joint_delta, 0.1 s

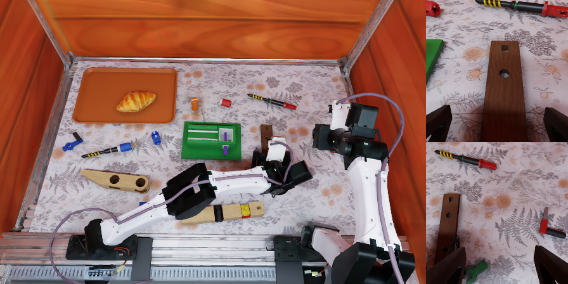R joints -10 61 54 -43 -8 -8, 299 -345 203, 64 0 -76, -1 -100 -1, 60. L joints -72 155 128 -33 -56 -56, 321 -209 37, 87 -1 -49, -1 -100 0, 76. Camera -146 5 957, 48 -2 -88, 0 -100 3

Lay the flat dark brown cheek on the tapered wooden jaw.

R500500500500500500499 L509535526528515521501
